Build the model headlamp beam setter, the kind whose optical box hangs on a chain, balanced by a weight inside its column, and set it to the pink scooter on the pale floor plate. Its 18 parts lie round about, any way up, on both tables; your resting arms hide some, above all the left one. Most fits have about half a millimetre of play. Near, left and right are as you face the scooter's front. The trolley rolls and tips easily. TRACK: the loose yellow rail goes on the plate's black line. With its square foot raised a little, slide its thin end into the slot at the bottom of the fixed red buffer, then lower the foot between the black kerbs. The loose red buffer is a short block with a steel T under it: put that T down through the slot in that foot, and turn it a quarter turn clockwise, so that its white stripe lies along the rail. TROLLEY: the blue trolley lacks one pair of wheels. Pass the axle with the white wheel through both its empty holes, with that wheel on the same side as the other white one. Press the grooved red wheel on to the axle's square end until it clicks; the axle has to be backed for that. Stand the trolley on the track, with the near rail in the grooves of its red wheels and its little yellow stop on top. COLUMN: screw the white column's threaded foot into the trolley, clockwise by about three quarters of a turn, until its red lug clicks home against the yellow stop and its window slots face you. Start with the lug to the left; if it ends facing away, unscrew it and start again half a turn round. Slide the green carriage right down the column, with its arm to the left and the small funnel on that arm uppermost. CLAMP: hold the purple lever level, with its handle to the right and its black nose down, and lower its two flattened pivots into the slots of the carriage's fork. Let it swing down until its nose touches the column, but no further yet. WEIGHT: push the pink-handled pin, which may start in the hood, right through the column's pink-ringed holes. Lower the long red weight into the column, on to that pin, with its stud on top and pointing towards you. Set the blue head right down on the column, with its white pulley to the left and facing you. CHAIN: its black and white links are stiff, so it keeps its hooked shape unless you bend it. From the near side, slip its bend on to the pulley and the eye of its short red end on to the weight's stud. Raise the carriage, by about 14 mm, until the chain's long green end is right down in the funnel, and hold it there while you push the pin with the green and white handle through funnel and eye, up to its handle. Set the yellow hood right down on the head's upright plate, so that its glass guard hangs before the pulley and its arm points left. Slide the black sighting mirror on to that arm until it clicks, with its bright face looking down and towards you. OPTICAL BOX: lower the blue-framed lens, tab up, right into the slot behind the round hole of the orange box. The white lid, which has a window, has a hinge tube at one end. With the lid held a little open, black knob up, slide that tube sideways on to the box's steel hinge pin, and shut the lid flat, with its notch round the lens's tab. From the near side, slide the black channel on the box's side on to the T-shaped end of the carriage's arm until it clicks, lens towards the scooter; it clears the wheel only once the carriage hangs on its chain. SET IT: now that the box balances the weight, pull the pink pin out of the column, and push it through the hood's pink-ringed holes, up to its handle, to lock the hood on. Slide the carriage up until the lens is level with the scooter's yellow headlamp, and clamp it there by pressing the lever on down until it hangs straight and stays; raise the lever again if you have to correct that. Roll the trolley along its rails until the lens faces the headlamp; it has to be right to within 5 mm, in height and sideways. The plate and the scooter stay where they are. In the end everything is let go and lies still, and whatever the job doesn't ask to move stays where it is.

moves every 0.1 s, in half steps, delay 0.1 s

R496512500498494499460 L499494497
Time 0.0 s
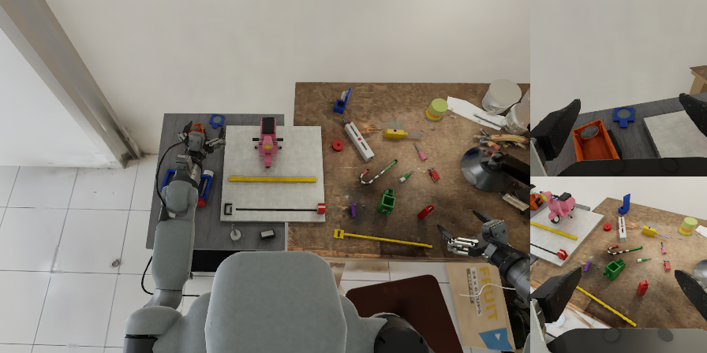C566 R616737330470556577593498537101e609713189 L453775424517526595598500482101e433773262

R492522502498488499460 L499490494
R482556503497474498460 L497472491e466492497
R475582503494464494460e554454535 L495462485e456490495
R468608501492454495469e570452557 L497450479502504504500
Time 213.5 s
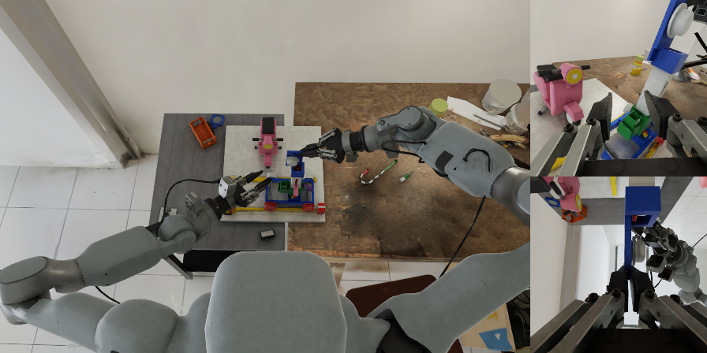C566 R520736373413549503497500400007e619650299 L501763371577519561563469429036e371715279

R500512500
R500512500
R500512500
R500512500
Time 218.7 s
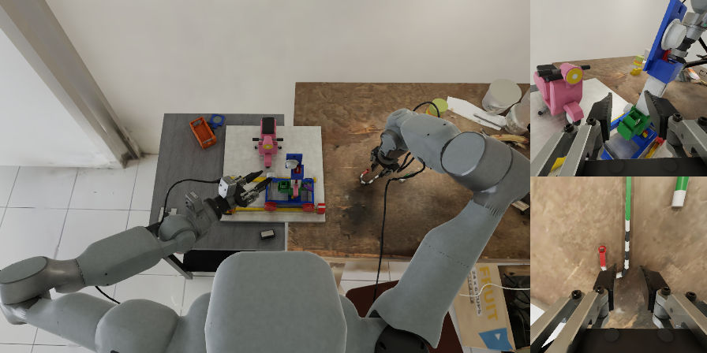C566 R589795384501600500563499423027e595651322 L501763371577519561563469429036e371715279

R509532508e476518523
R511522505
R508520498
R503518499
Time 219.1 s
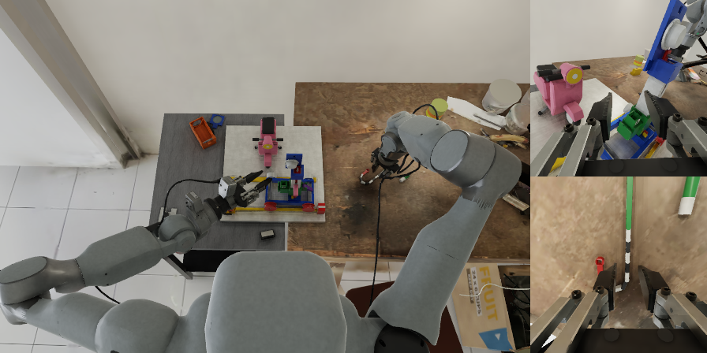C566 R590799385501600500563500423027e593654324 L501763371577519561563469429036e371715279

R501518498
R500516500e482506513
R500512500e481504511
R502512497
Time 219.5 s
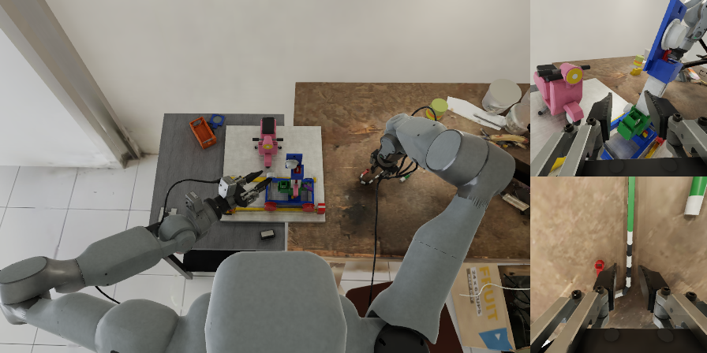C566 R590802386500600500563500423027e591656326 L501763371577519561563469429036e371715279

R504512498
R499514497
R499510497
R499506497
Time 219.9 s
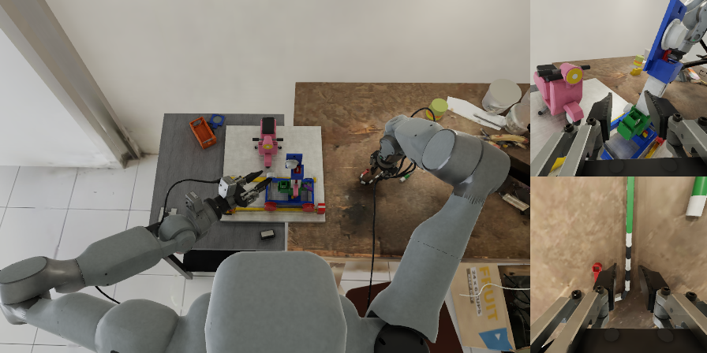C566 R591804385501600500563499423027e590657327 L501763371577519561563469429036e371715279

hold
hold
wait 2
R500504500499502502472
R500504500499502502472
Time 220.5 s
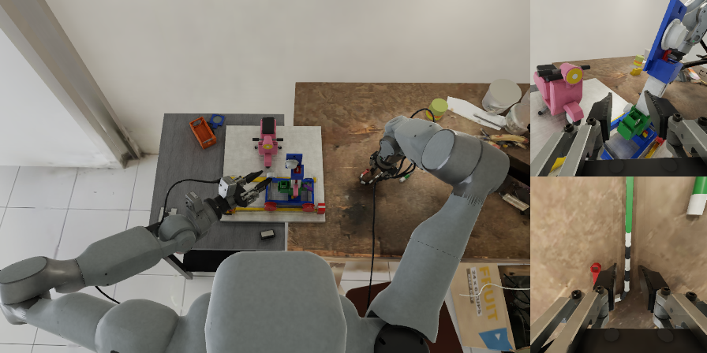C566 R591804385501600500563499422023e590657327 L501763371577519561563469429036e371715279

R500504500500500500482
R499504497
R499504497
R499504497
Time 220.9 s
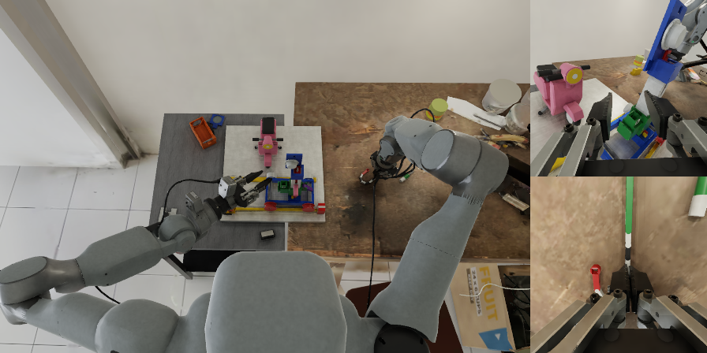C566 R591805386500600500563500422005e590658327 L501763371577519561563469429036e372715279

R499504497
R499504497
R499504497
R499504497
R499504497
R499504497
R499504497
R499504497
R499498497 L505496492503496499486
R499494497 L512494484504494498486
R494478494500504504496 L540490457506492494489
R490462494500506507496 L558486440508488491500
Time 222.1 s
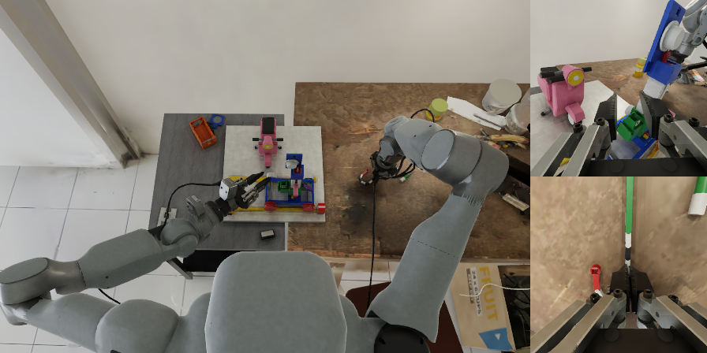C566 R590804385500600500563500422005e591657326 L501762370574517565567471431024e373717279

R472448484504518517496 L586496425503488485500
R453442473505526525496 L600508426496490481500
R438438460506534535496 L609522434488494478500
R424438456507540540496 L609532444484496478500
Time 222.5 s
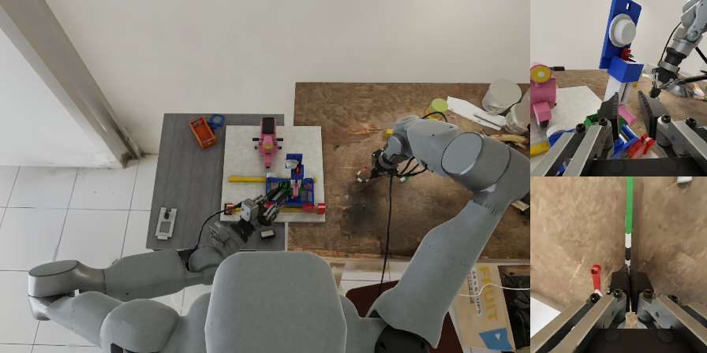C566 R584795381487599503550509414005e598650319 L517762358569508572570466437022e381731282

R420438451508542543496 L607544459479496477500e589608495
R417438447508542543496 L608550465476498478500e593602484
R420438447508542543496e568480408 L593550477474498481500
R419438445508542543496e565492406 L582548484475500484500
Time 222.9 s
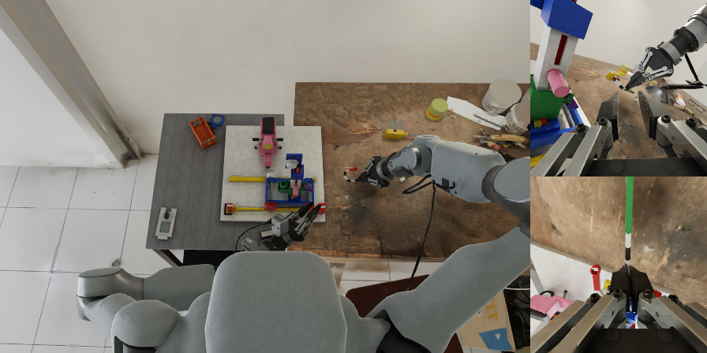C566 R569782373461591518516526405005e612644302 L539769350569508572564446445022e397751282

R421440445506542542496 L555532492483500489500
R418440443505542544496 L534520496490500494500e532528483
R424444449506536539496 L513508499e515516481
R430450453506532535496 L504504500
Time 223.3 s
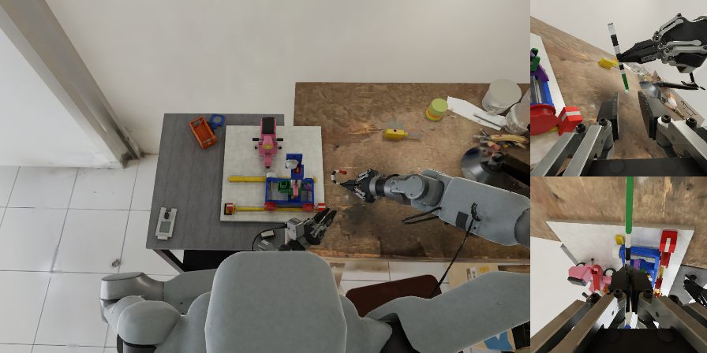C566 R554771364446575537478530407005e625645284 L549775348570511571560436451022e407758281

R449464468505522525496
R464478475502512515496
R485490490500506507496
R493496496
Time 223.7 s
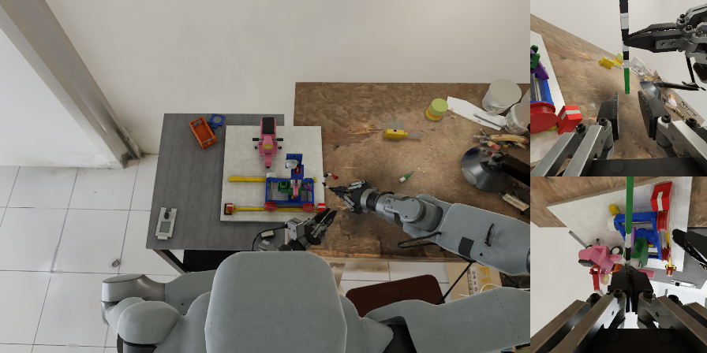C566 R545765358441565548461528412005e631649275 L549775348570511571560436451022e408759280

hold
hold
L507498512
L512494522
L516488534
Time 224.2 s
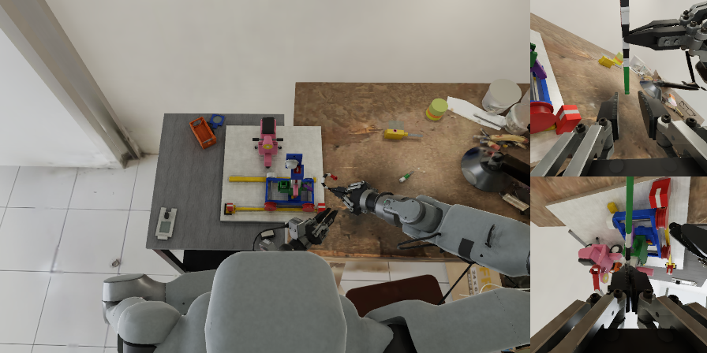C566 R545764359441565548460528413005e631650274 L550776349570512571559436452022e408759281

L518488535500502500500
L516490531
L508492521
L509496515
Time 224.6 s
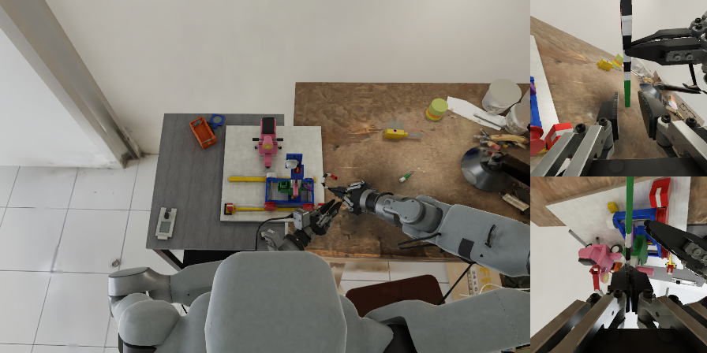C566 R545764359441565548460528413005e631650274 L553774355571512570559436451022e412759284

L510500514
L512498515
L510500514
L510500514
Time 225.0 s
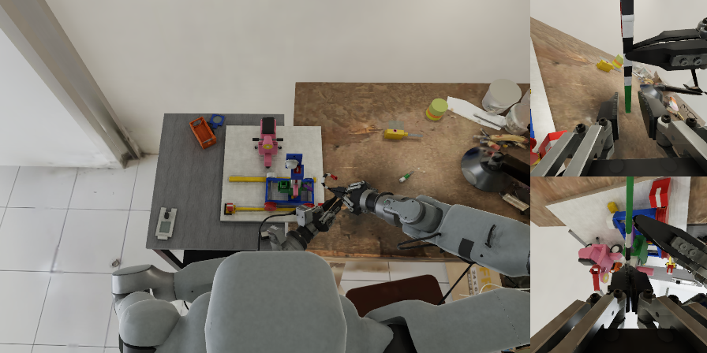C566 R545764359441565548460528413005e631650274 L555774357571512570559435451022e414760286

L509500513e513508499
L506500509e509506497
L502500504
hold
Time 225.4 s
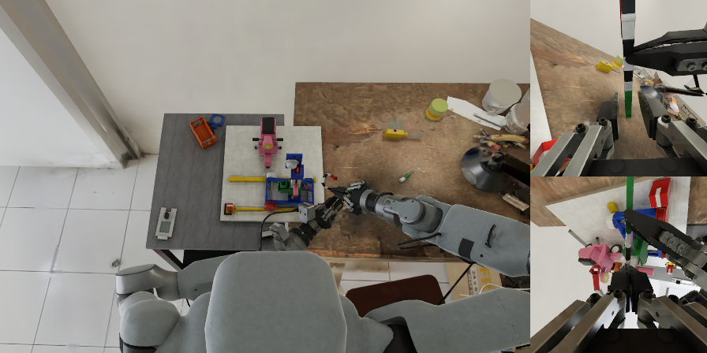C566 R545764359441565548460528413005e631650274 L557774359571512570559436451022e415761286

hold
hold
L501498503498500499478
L502498504498500499478
L502498504500500500487
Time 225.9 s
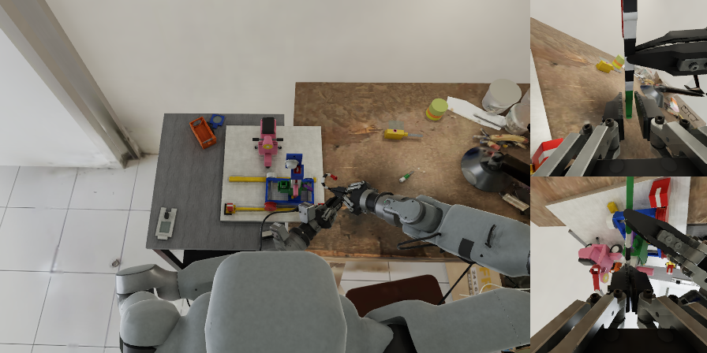C566 R545764359441565548460528413005e631650274 L557774359571512570559435452007e416761286

L501498503500498500494
L501498503500500500494
L500500500500500500494
hold
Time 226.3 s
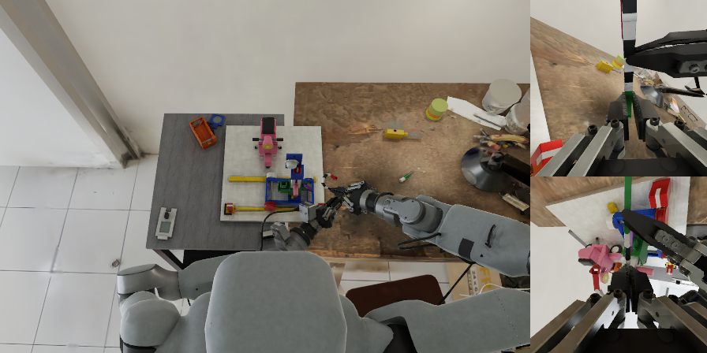C566 R545764358441565548460528413005e631650274 L557774359570512570559435452007e416761286

hold
R500498500500500500514
R501498498500500500506
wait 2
R504498498
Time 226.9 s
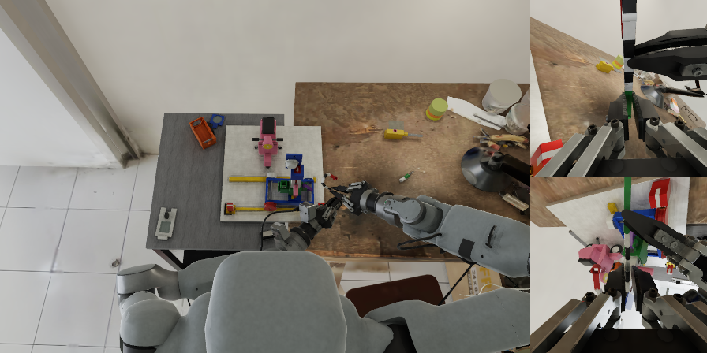C566 R545764358441565548460528413011e631649273 L557774359570512570559435452007e416761286

R506494494
R512482489
R518474483502498497500
R505464484506490487500
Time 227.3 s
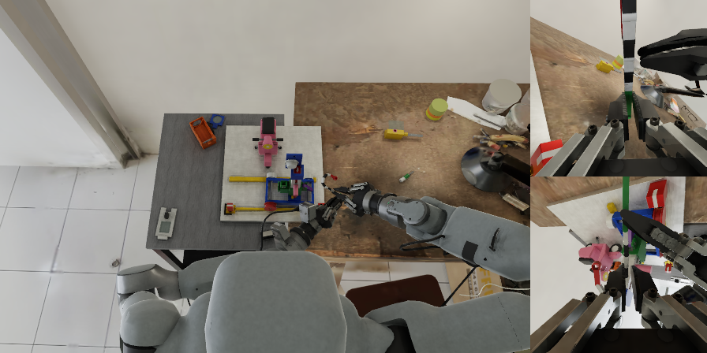C566 R547762357441565548460528413011e630647271 L557774359570512570559435452007e416761286

R489458484508482477500
R464452489511472464500
R444448495516464456500
R430444498519460453500 L502502489500504500493
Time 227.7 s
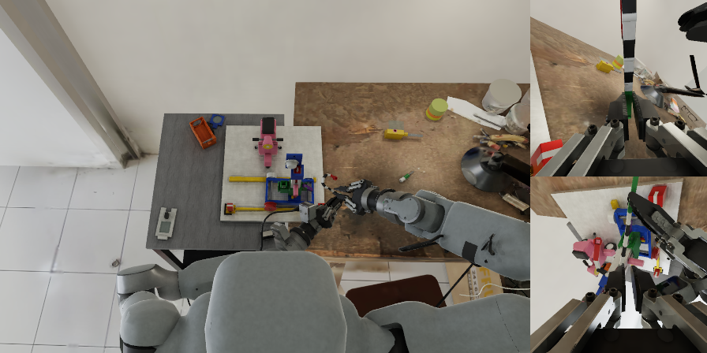C566 R543753354450575543484542410011e620632270 L557774359570512570559435452007e415761286

R428448494517460451500 L502506478498506499493
R426448493515458450500 L505514444496516500493
R428448494515458450500 L507520414494524501493
R435450498516462456500 L505522392496534502493
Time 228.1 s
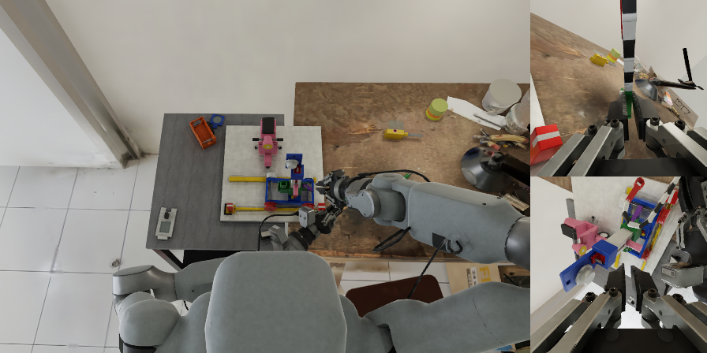C566 R531744353464584540520549415011e603618274 L558776352576513564555434448007e412759285

R441452503516466460500 L506518380498538503493
R458466502511476472500 L492506386505544503493e439466487
R471476505508486484500 L487490390511552502493e438456496
R488490504504494493500 L466486426517552506493
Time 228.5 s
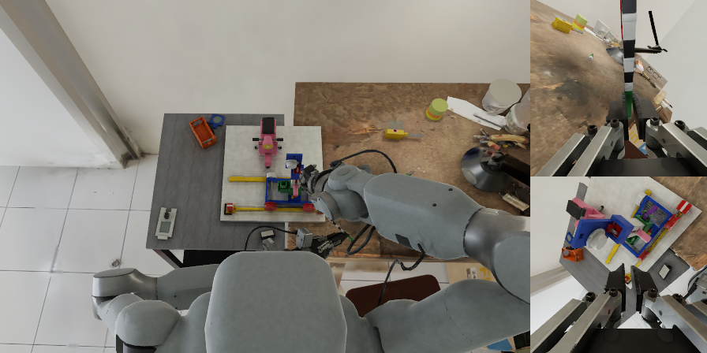C566 R522737352476588541548547426011e586609273 L558779328591514539538436433007e401753283

R495494504 L456480450523552508493
L438482496530548512493
L429486526534544517493
L418490569536534521493
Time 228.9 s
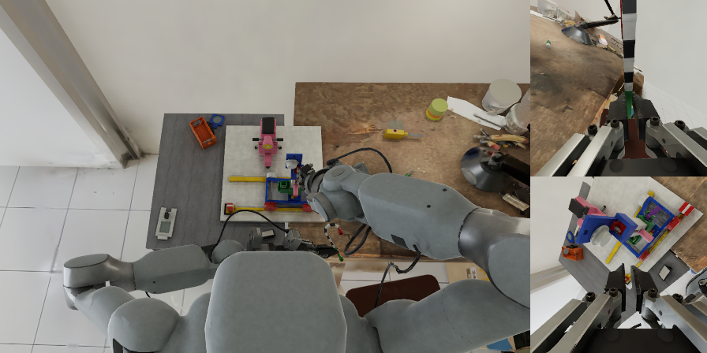C566 R521736353477588541550547427011e585608273 L549775318598517505513451414007e390739289

Re510506506 L417490589536528521493
Re512506508 L419488605535518523493e479444525
L423484610534512522493e485454519
L427474610530510519493
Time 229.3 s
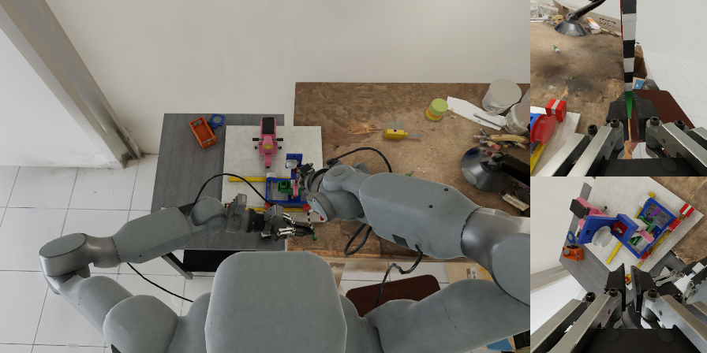C566 R521735353478588542550547427011e586609274 L531773336594534492500477403007e384725297

L429474614530506519493
L436472611529504518493
L442474601524502518493
L460480581517500511493
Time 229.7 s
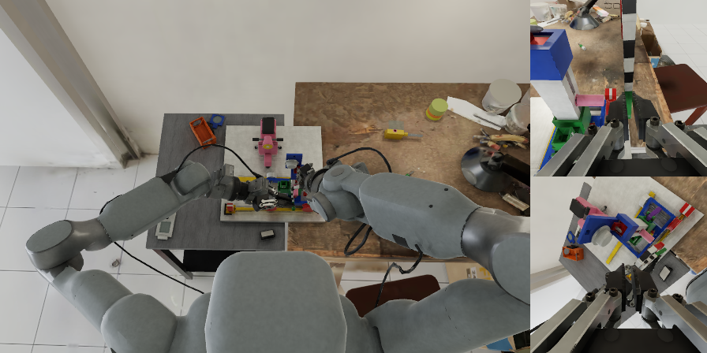C566 R521736353478588542550547427011e586609274 L520769353589546494497494400007e383718300

L474486562510500506493e509498513
L489496536e509506508
L499494521
L500500507
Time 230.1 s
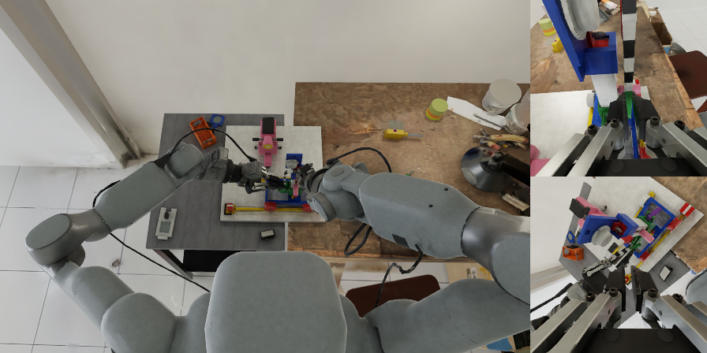C566 R521736353478588542550547427011e586609274 L515767364586550497497500400007e384716303

hold
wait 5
L501498503
L501500506
L502500508501502498493
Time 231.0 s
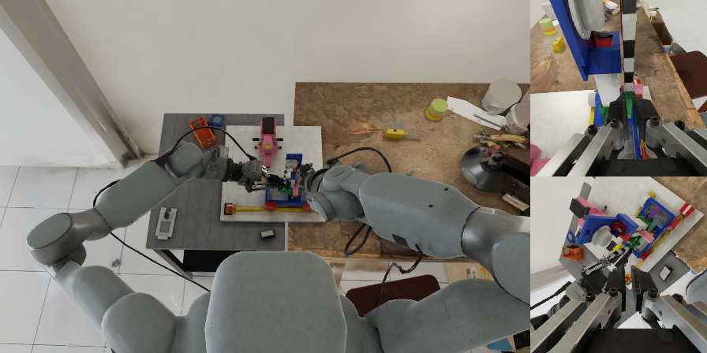C566 R521736353478588542550547427011e586609274 L515767364586550497497500400007e384716303

L501500510
L499502513
L499502513
L500500514
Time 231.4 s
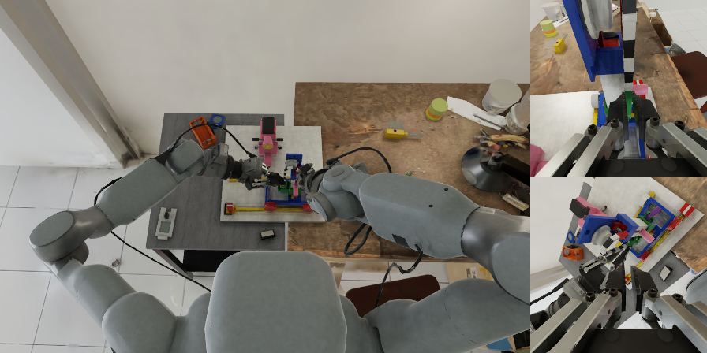C566 R521736353478588542550547427011e586609274 L515767366587549497496500400007e386716305

L500500514
L500500514
L499500513
L500500512
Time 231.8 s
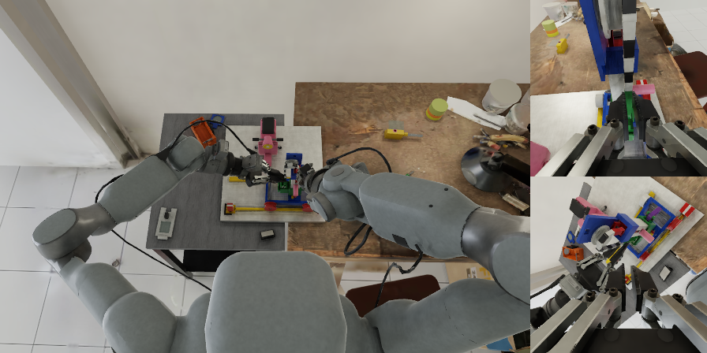C566 R521736353478588542550547427011e586609274 L515767369587549496496500400007e387716306

L498502511
L500502504
hold
hold
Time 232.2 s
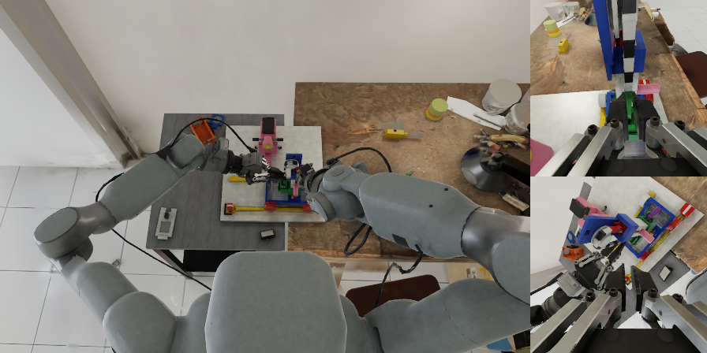C566 R521736353478588542550547427011e586609274 L515767370587549497496500400007e387717307

hold
L501500503
L500500504
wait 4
R500500500500500500523 L500500500498500499514
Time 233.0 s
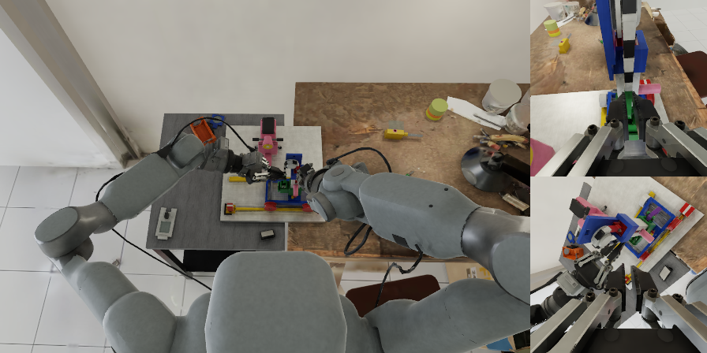C566 R521736353478588542550547427011e586609274 L515767370587550497496500400007e388717307

R500500500500500500523 L500500500498500499506
R500500500500500500517
R500500500500500500505
R511506502498500499500 L496498500
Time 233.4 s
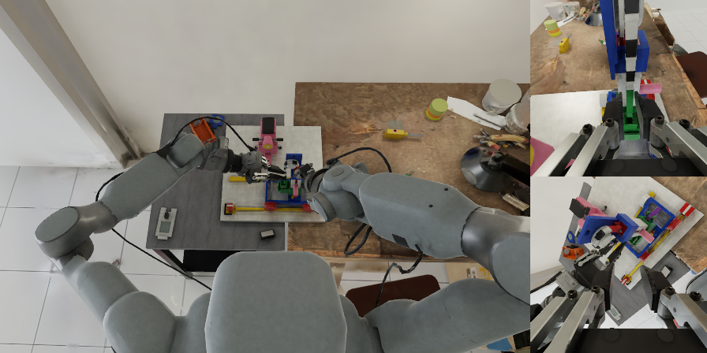C566 R521736353478588542550547427033e586609274 L515767371587549497496500400013e387716307

R520512506 L491496499
R550530515493500496500 L476488501
R571544522489500495500 L461480501
R592556531487502494500 L450470504
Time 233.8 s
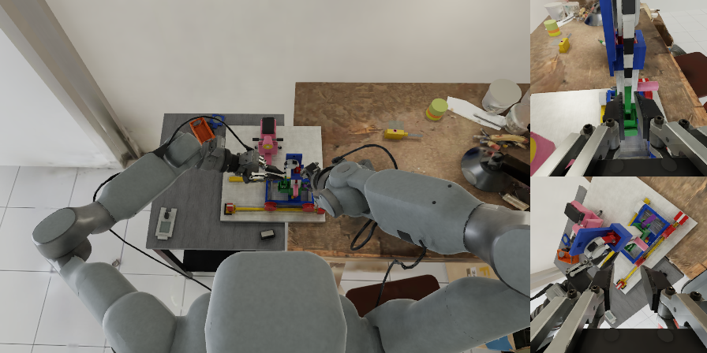C566 R529741356479590538553543427033e588611277 L511765371587549496496499400013e386715305

R602562534487502494500 L446466503
R609564534487502494500 L456470502
R609564534487502494500 L466478502
R608564536485502493500 L485488497
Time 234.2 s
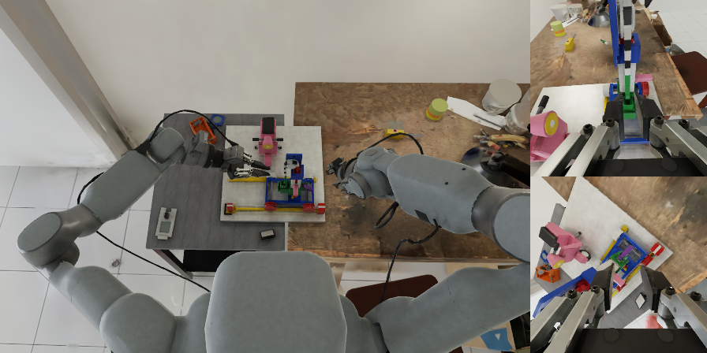C566 R549753362483594530555534424033e593616285 L502760371587549496496499400013e382712302

R608564536487502491500 L496496500
R608562539488502492500
R608562536487502494500
R609562537487502491500
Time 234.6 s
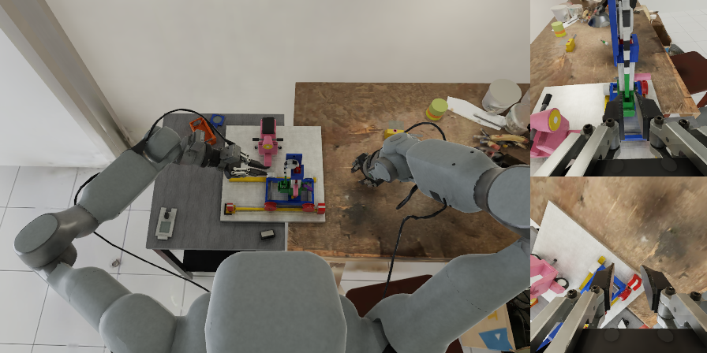C566 R569765369488597521557524421033e596623295 L501760371587549496496499400013e381711301

R609564537487502491500
R608564536488500492500
R612564536488500492500
R610562535488502492500e493558562
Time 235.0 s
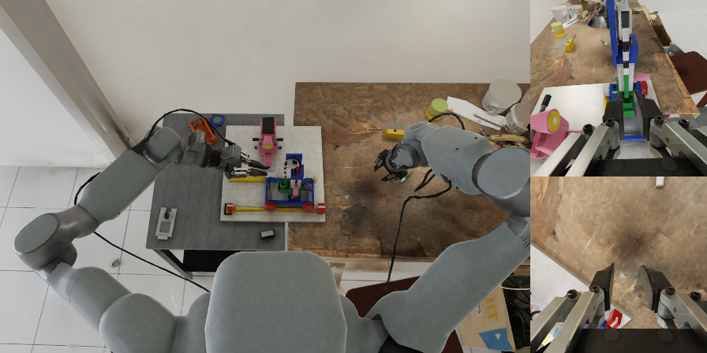C566 R587776375492599513558515420033e598632304 L501759371587549496496500400013e381711301

R611560538488502492500e490564565
R601556536489500491500
R593550533489500491500
R564534522492500495500
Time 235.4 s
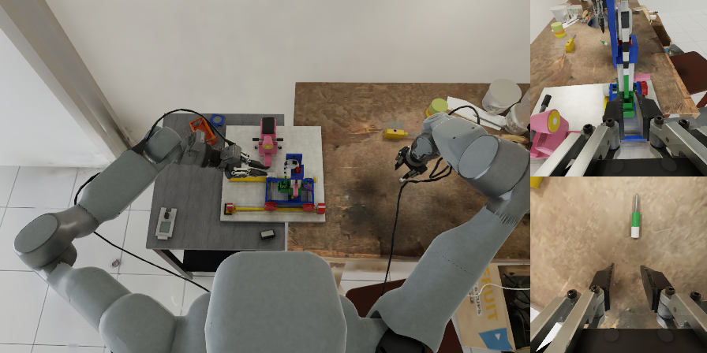C566 R609789382498600503559504419033e598645316 L501759371587549496496500400013e381711301

R540520519
R515508510
R503504502
hold
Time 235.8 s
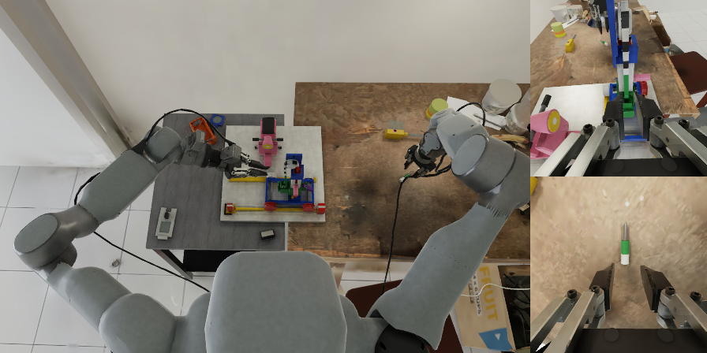C566 R614791384499600502558502419033e598650319 L501759371587549496496500400013e381711301

hold
R501512506
R508524510
R512534510
R512534510
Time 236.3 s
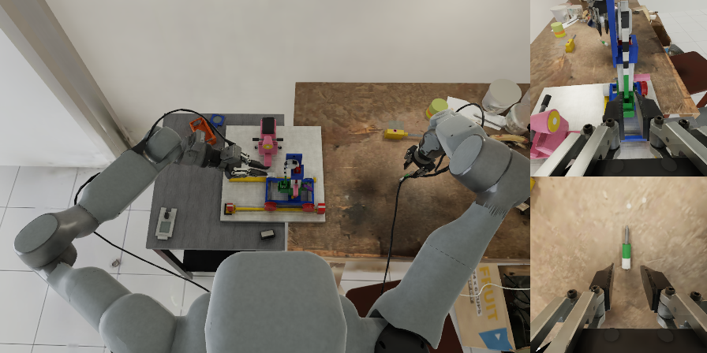C566 R616795385499600502559502419033e598654321 L501759371587549496496500400013e381711301

R511530509
R507518507499500502500
R504514505
R502514504
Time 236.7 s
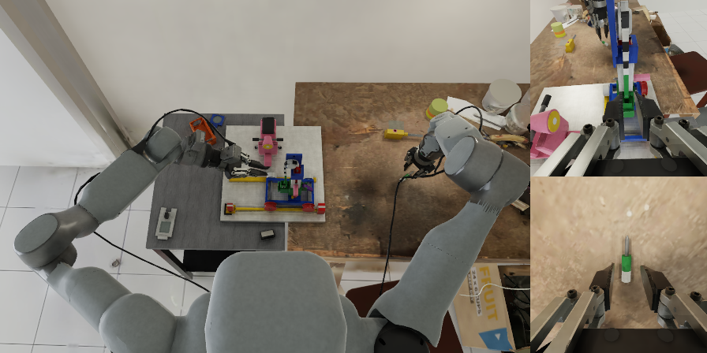C566 R617799386498600501559502419033e599658323 L501759371587549496496500400013e381711301

R500516500
R497514501
R499510502
R501508503
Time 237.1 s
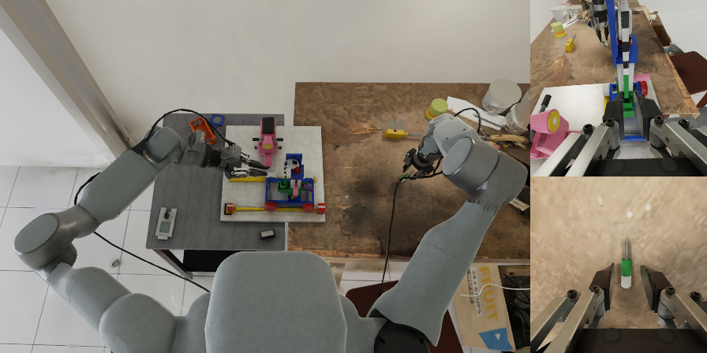C566 R617802386498600501559502419033e599661324 L501759371587549496496500400013e381711301

R501508503
R499510502
R499508502
hold
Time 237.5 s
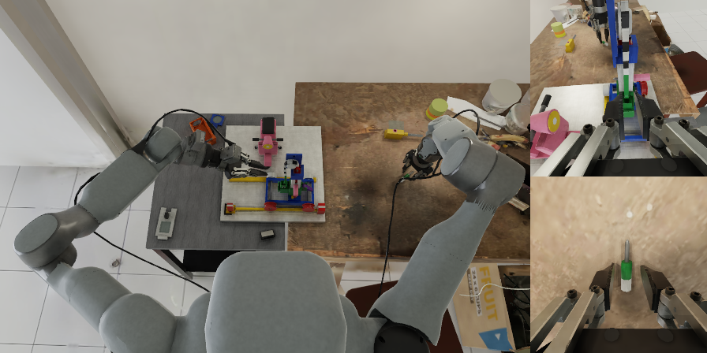C566 R617804386498600501558502419033e599662324 L501759371587549496496500400013e381711301

hold
hold
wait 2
R499500502500498500467
R499504502500498500467
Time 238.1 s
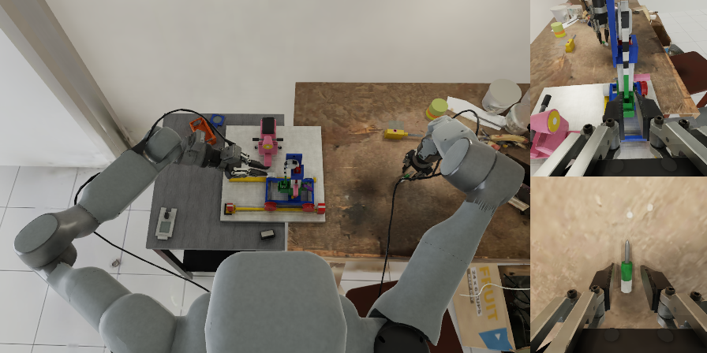C566 R617804386498600501559502419028e599662324 L501759371587549496496500400013e381711301

R499504502500500500477
R498502499500500500490
R498502496500500500490
R498502496500500500490
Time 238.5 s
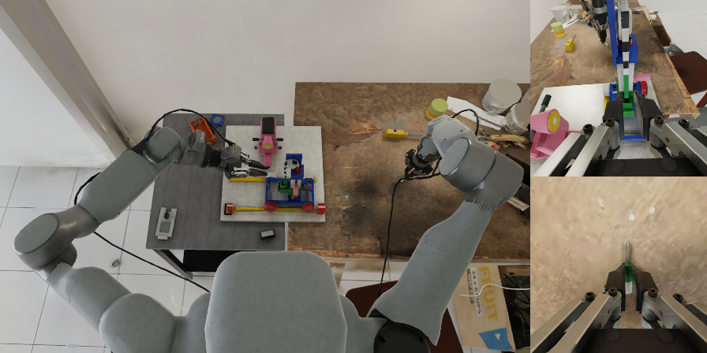C566 R617804387498600502559502419011e599662324 L501759371587549496496500400013e381711301

R498502496
R498502496
R498502496
R498502496
R498502496
R498502496
R498496496 L506496490498496499513
R498492496 L516492479495492497513
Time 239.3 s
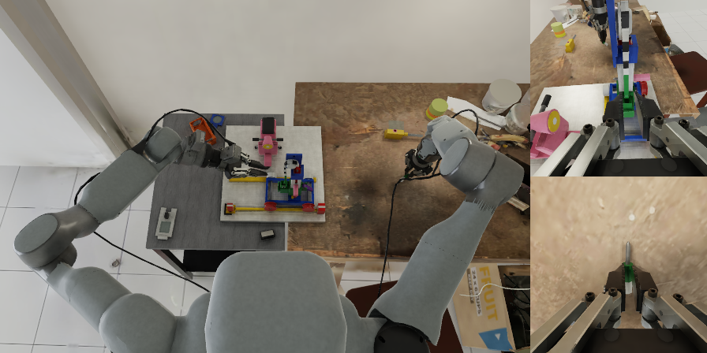C566 R617804387498600502559502419011e599662324 L502759371587549497497500400014e381711301

R493472496 L539480451485480493509
R489454495500498500490 L559470431478470490500
R468432491504492498490 L579460413471464486500
R450420485505486496490 L594452413467460481500
